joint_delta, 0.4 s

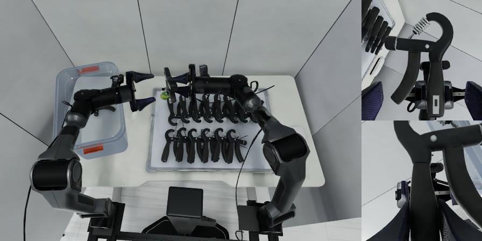R joints 24 111 -93 90 61 16, 385 55 344, 11 99 -11, -48 -4 -88, 27. L joints 5 90 -65 -85 64 -8, 382 133 326, 44 -87 -22, 46 0 89, 84. Camera -89 6 961, 47 2 -88, 3 -100 -1

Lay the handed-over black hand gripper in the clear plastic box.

R500500500500500500473 L368562439479356491501
